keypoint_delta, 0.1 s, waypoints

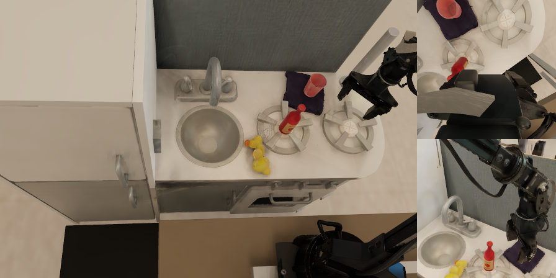R 350 521 314, -4 100 0, 78 3 -62, 56. Camera 707, 10 91 39, 99 -11 0

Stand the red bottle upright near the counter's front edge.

R431515520507502499509498501
